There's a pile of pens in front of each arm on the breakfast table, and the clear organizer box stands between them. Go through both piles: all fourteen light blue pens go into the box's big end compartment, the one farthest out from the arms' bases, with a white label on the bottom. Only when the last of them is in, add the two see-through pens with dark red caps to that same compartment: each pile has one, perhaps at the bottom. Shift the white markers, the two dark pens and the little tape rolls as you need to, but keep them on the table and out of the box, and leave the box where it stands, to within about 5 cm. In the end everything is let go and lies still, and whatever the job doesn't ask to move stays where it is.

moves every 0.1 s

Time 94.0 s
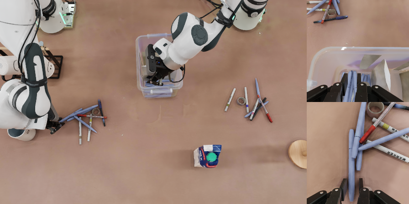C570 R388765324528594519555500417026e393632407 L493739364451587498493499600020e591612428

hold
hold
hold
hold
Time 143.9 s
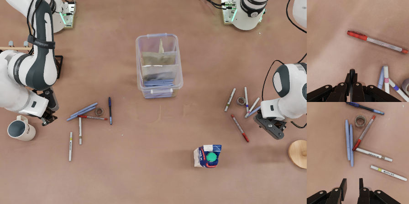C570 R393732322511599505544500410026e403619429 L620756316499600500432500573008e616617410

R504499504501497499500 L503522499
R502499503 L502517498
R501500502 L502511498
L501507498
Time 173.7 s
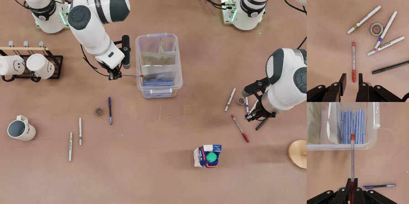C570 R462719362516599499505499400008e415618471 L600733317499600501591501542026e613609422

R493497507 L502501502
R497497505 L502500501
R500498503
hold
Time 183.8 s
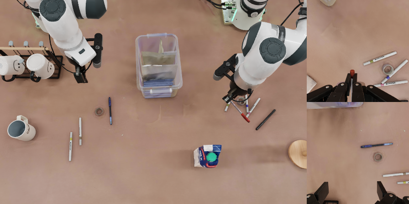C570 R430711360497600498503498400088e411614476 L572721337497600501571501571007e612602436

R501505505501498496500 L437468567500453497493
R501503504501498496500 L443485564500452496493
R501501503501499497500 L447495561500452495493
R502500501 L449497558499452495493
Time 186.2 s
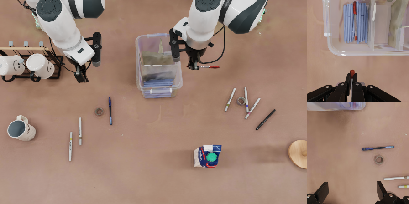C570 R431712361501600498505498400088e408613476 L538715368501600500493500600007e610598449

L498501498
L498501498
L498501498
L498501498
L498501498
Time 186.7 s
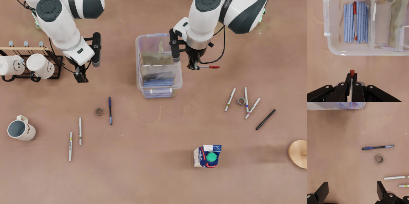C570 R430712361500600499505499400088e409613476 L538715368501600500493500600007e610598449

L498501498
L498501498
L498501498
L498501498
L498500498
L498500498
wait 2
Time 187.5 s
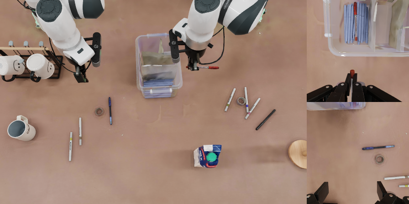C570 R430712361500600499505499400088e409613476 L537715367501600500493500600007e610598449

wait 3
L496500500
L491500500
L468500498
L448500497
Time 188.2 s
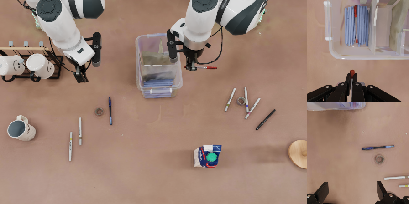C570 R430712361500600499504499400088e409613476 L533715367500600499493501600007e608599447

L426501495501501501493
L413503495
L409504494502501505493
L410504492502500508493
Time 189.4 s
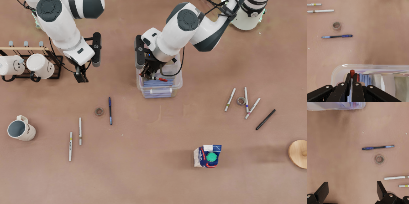C570 R430712361500600499504499400088e409613476 L489722362457590498494499600007e594609432

L524537512499501511493
L522541510499501506493
L517537507499500503493
L513533505
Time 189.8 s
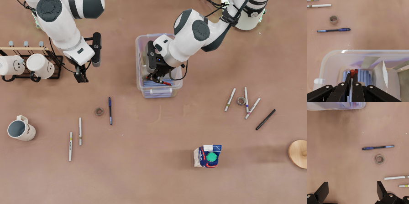C570 R430712361500600499504499400088e409613476 L494734364452588497494500600007e595610428

L509522504
L507512504
L506503503
L505497503
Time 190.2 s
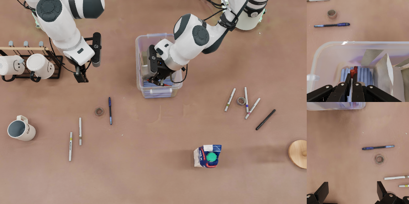C570 R430712361500600499504499400088e409613476 L495740364452588497494500600007e594612425

L504495503500501502514
L504495504500501502514
L505495503500501502514
L505496503
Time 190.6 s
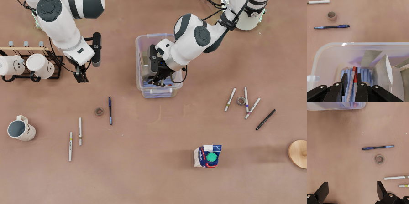C570 R430712361500600499504499400088e409613476 L495739364450587498494499600021e595612425

L506491503e501493511
L505486503e502491515
L506463503
L507442504
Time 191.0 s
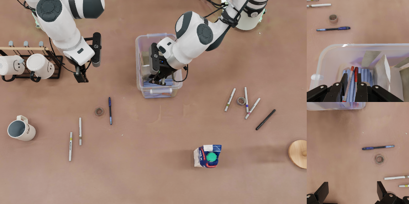C570 R430712361500600499504499400088e409613476 L495735363449586497495500600021e597610428

L527430506501500498500
L547426507501499496500
L575447510501498489500
L595469511502498481500
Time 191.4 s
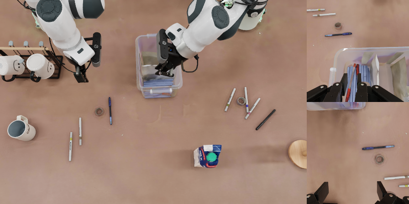C570 R430712361500600499504499400088e409613476 L506715364451587498496501600021e605601442

L606489512503498473540
L608498511503497468540
L602501509502497467540
L596500506501497467540
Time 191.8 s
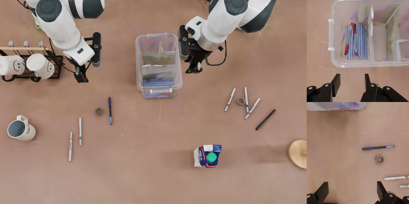C570 R430712362500600499504499400088e408613476 L537714367479598500497499600054e613597454

L574499504501497474540
L556498501500497480528
L534498499499497488516
L521498497499497492500
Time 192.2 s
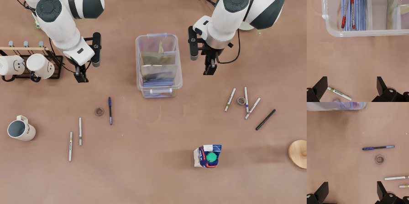C570 R430712362501600499504499400088e408612476 L551714369495600502497498600088e615596458

L514497496498497495500
L512497496498497495500
L511496495498497495500
L511496495498497495500
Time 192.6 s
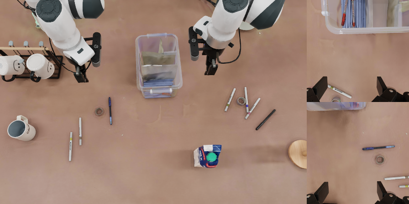C570 R431712362500600499504499400088e408612476 L553715369498600501496499600088e615596458

L508496496499498497500
L504496497
L501497499
L498498500
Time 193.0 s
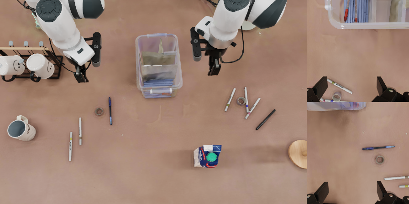C570 R431712362500600499504499400088e408612476 L555714368499600500494500600088e616596458

L497500500
L497500500
L498500499
L499500498
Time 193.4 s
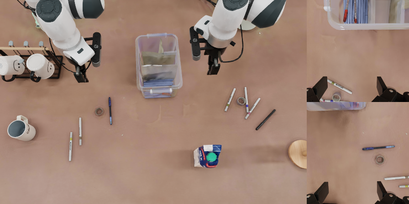C570 R431712362500600499504499400088e408612476 L554713368500600500495500600088e616596458

L499500498
L499501498
hold
hold
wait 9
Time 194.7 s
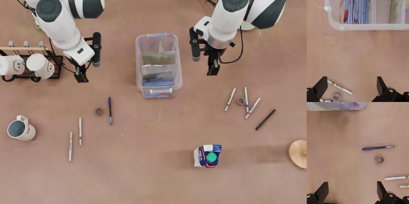C570 R431712362500600499504499400088e408612476 L554714368500600501494499600088e616596458

hold
hold
hold
hold
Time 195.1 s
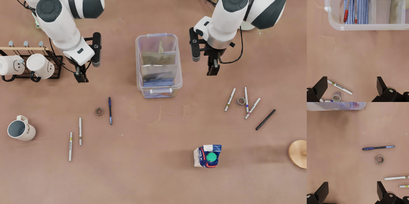C570 R431712362500600499504499400088e408612476 L554714368500600501494499600088e616596458

hold
hold
hold
hold
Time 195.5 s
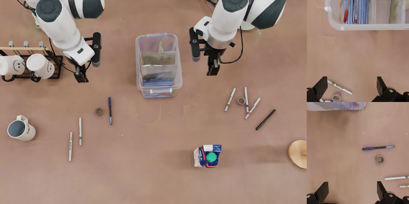C570 R431712362500600499504499400088e408612476 L554714368500600501494499600088e616596458

hold
hold
hold
hold
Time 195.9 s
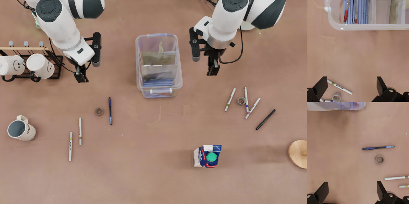C570 R431712362500600499504499400088e408612476 L554714368500600501494499600088e616596458

done
